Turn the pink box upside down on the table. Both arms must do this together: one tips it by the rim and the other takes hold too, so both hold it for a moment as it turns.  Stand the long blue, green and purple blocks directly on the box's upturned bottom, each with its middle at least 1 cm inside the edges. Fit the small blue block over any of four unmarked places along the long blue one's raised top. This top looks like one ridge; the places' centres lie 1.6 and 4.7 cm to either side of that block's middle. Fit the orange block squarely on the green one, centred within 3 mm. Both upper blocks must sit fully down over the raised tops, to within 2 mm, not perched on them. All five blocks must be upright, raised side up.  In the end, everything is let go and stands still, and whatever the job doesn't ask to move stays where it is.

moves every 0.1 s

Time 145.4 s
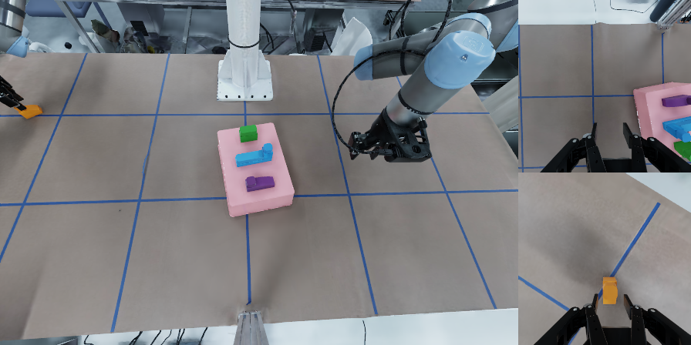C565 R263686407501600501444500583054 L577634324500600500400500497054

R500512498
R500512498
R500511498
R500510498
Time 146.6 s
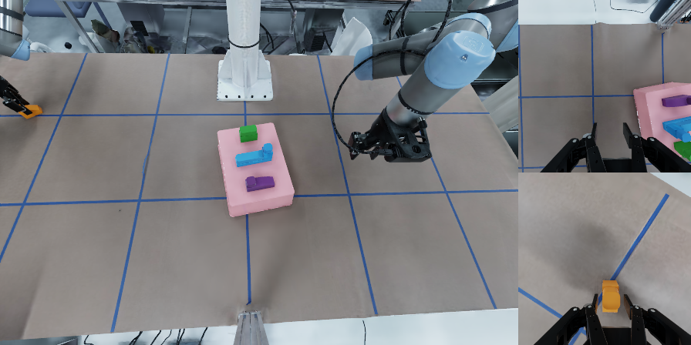C565 R263692407501600501443500582054 L577634324500600500400500497054

R500504498
R501504498
R501504498
R501504498
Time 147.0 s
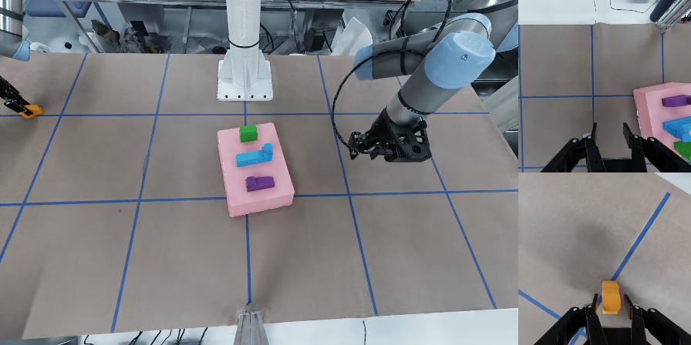C565 R263693407501600501443500582054 L577634324500600500400500497054

R501504498
R501504498
R501504498
R501504498
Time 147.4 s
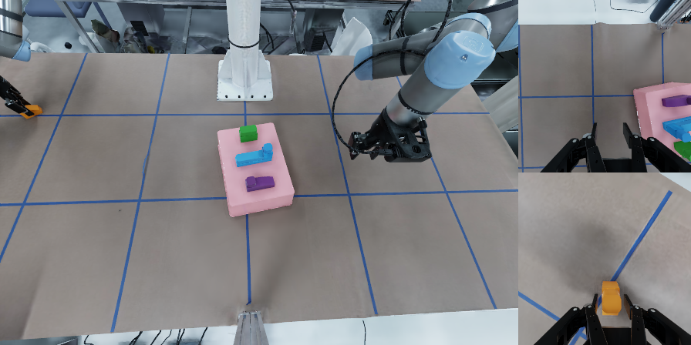C565 R263694407501600501443500582054 L577634324500600500400500497054

R501504498
R501503498
R501502498
R500501498
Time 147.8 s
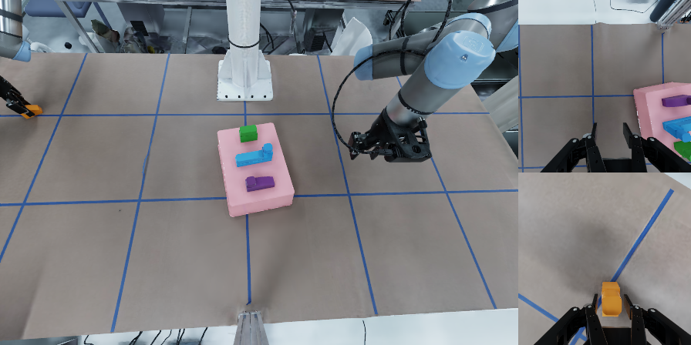C565 R263695407500600501443500582054 L577634324500600500400500497054

hold
hold
hold
hold
hold
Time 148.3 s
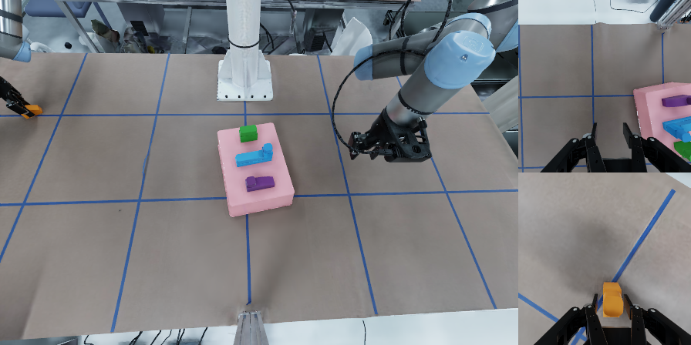C565 R263695407501600500443500582054 L577634324500600500400500497054

hold
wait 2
R501500501500499500460
R501500501500499500460
R501500501500499500460
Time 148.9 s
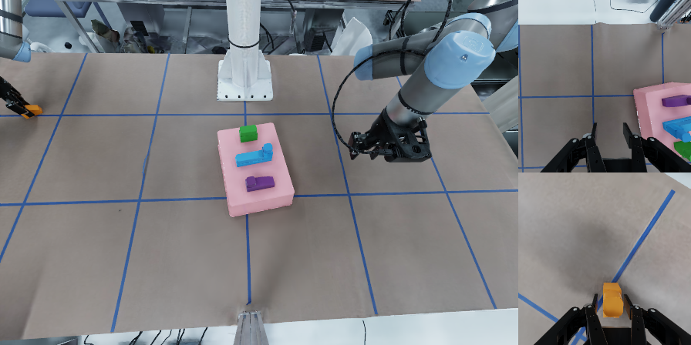C565 R263695407500600500443500582050 L577634324500600500400500497054

hold
R500500501500500500460
R500500501500500500468
R500500500500500500469
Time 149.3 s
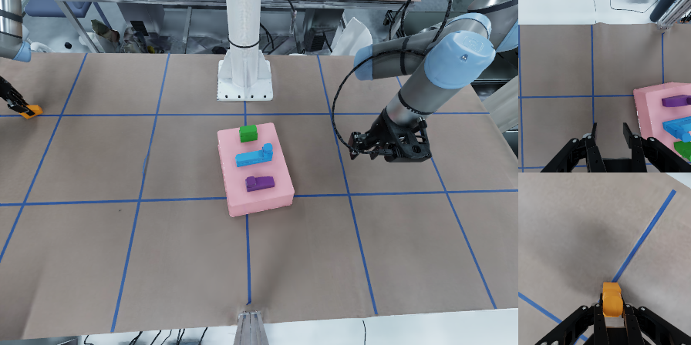C565 R263695407501600500443500582032 L577634324500600500400500497054

R500500500500500500469
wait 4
R500494500
R501488500
R502484500
R504481499
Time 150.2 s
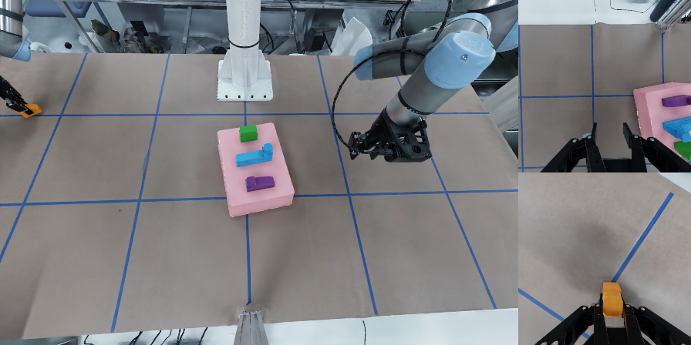C565 R264693407500600500442500582032 L577634324500600500400500497054

R507480499
R509481498
R507486499
R505490499
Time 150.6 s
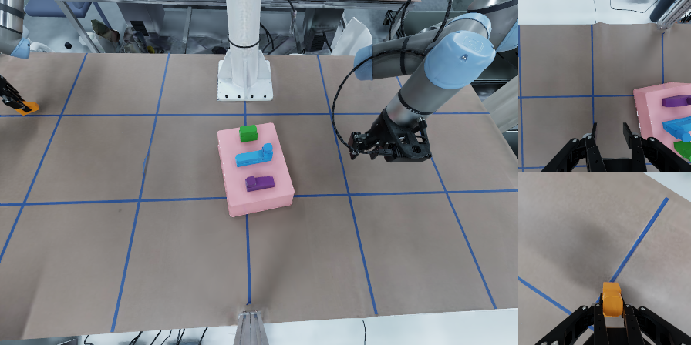C565 R265689406500600500442500582032 L577634324500600500400500497054

R503495500
R501497500
hold
hold
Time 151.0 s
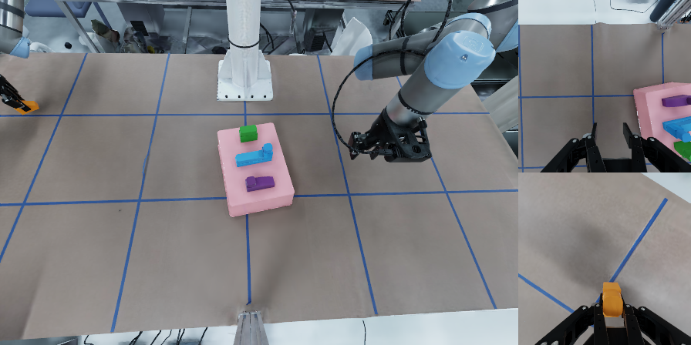C565 R266688406500600500442500582032 L577634324500600500400500497054

hold
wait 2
R504500494
R514499479500501501490
R531498455500501502490
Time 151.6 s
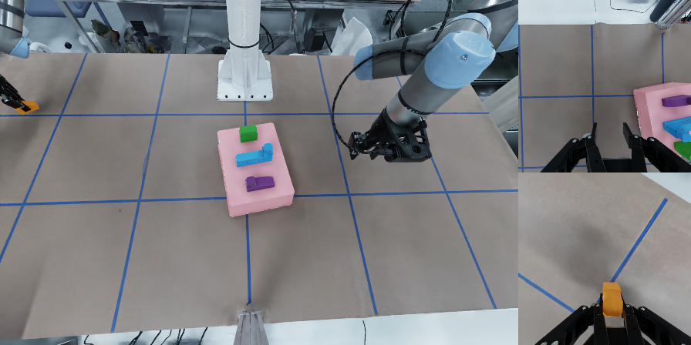C565 R267687405500600500443500582032 L577634324500600500400500497054

R554495428499502503490
R581492404499502504490
R571493420499502503490
R594489410499502504490
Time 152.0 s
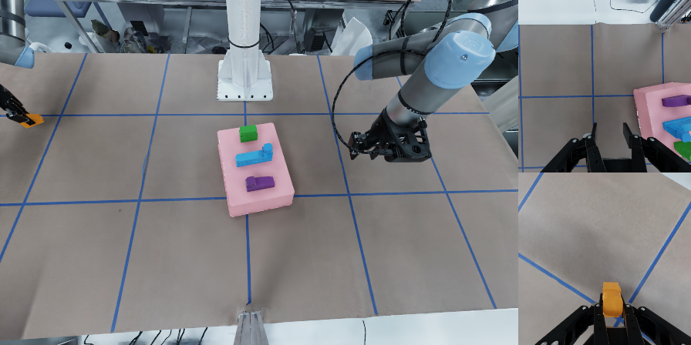C565 R281686386498600500444499583032 L577634324500600500400500497054

R619483406498503504490
R601485425499502503490
R628479423498503503490
R598483446
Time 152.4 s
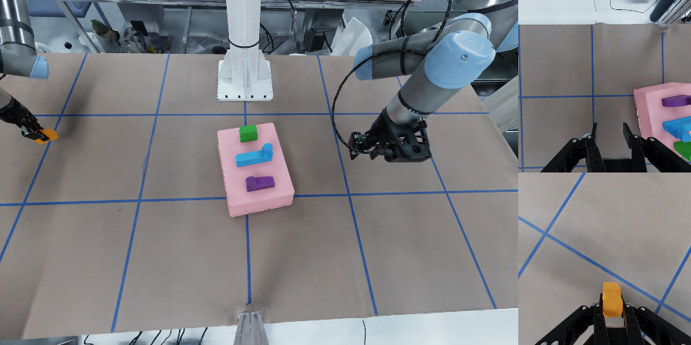C565 R307682366495600499446498584032 L577634324500600500400500497054

R627475445498503502490
R598480461
R628471463498502501490
R600477475
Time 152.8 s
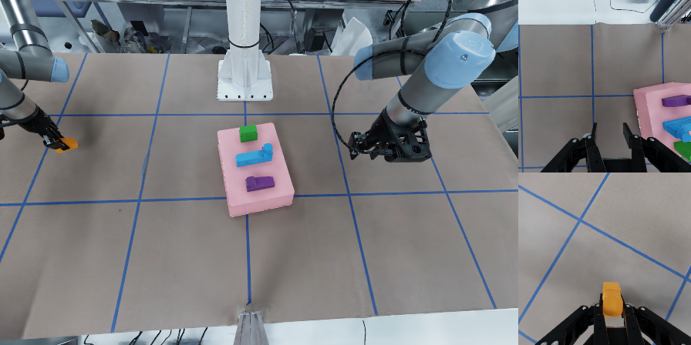C565 R333677354493600498448498586032 L577634324500600500400500497054

R628466479497503500490
R599473487498502500490
R623462494497503500490
R637452505497504499490
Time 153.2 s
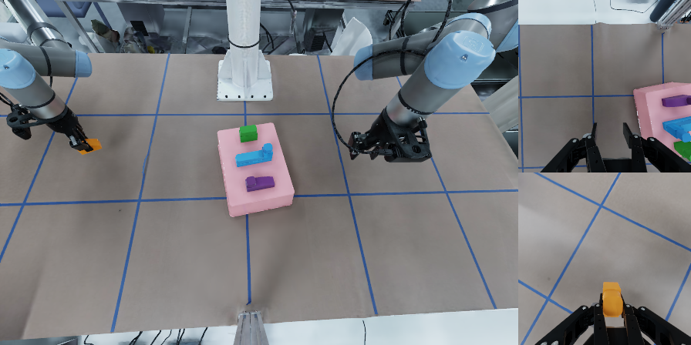C565 R360669350493600496450500587032 L577634324500600500400500497054

R612459508497503499490
R619452518497503498490
R615448527497504498490
R589458524498503498490
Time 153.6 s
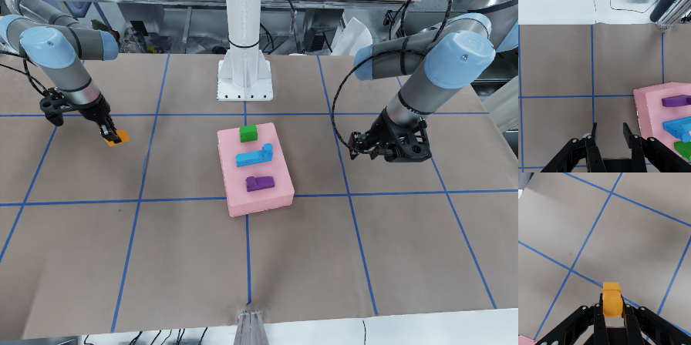C565 R389658353494600494453503588032 L577634324500600500400500497054

R586456530498503498490
R575457532498503498490
R566460531498503498490
R551468526498502498490
